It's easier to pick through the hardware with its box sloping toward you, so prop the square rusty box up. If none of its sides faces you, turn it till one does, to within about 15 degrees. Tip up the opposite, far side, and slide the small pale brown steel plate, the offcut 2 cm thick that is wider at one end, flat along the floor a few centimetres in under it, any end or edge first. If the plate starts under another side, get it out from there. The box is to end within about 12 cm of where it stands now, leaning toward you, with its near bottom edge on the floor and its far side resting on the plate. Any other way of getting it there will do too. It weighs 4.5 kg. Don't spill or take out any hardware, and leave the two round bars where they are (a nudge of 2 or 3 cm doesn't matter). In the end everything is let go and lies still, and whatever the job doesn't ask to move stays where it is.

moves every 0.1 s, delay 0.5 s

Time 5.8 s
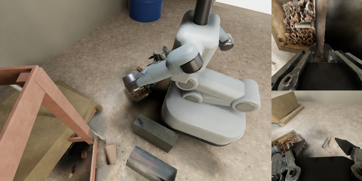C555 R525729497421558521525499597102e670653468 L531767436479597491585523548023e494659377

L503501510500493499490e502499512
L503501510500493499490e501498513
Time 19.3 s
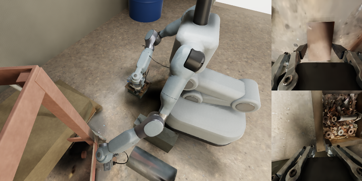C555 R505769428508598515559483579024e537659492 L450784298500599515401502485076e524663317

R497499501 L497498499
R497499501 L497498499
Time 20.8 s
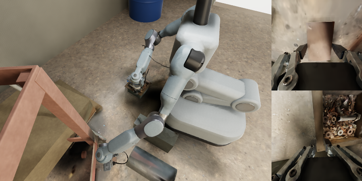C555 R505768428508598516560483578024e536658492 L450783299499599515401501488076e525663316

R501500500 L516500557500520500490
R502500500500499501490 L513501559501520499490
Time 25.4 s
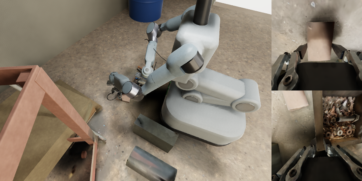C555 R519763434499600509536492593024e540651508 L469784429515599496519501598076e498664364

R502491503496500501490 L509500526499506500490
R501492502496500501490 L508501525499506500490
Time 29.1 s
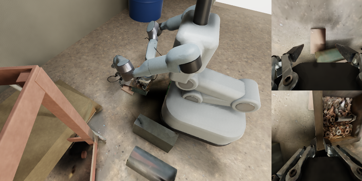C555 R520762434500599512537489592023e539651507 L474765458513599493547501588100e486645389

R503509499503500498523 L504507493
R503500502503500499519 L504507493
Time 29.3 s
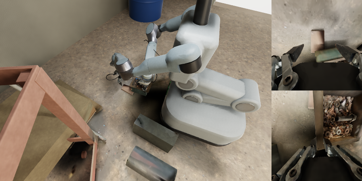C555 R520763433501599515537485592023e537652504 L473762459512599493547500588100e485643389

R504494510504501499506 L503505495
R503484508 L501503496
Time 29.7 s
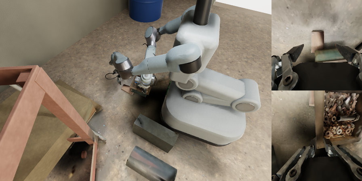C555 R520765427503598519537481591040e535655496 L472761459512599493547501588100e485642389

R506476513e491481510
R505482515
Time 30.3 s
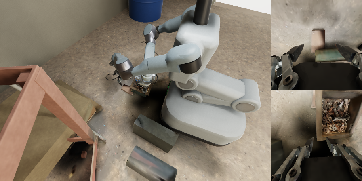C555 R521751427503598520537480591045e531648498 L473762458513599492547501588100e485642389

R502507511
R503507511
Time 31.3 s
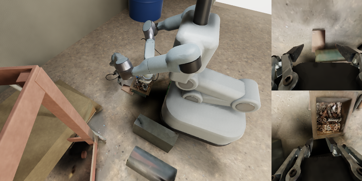C555 R522747430504598522537478590045e530645500 L473762458513599492547501588100e485642389

hold
hold
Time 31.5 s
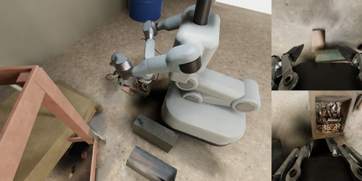C555 R522748431504597522537478590045e530645500 L473762458513599492547501588100e485642389

hold
hold
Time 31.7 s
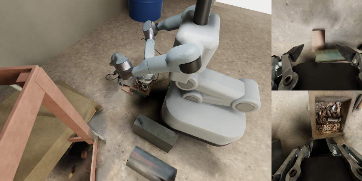C555 R522748431504597522537478590045e530645500 L473762458513599492547501588100e485642389

hold
hold
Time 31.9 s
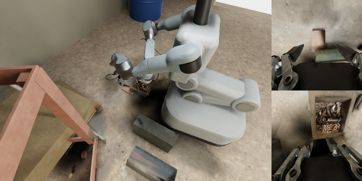C555 R522748431504597522537478590045e530645500 L473762458513599492547501588100e485642389

hold
hold
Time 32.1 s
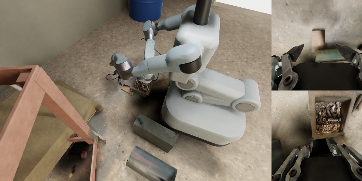C555 R522748431504597522537478590045e530645500 L473762458513599492547501588100e485642389

hold
hold
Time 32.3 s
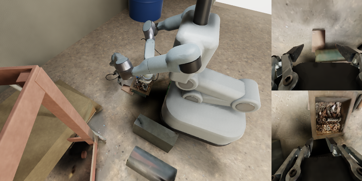C555 R522748431504597522537478590045e530645500 L473762458513599492547501588100e485642389

done
